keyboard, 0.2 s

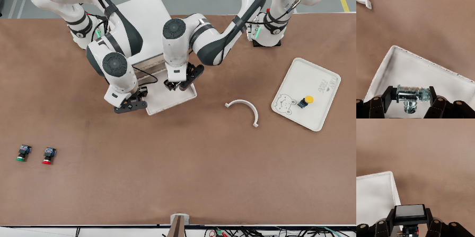R -220 855 396, -8 99 14, -97 -4 -23, 52. L -21 847 466, 0 100 2, -68 2 -73, 61. Camera 1045, -2 94 33, 100 3 0

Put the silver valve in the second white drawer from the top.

R> d26 w10 q2 x39 L> d24 r5 w11 x41
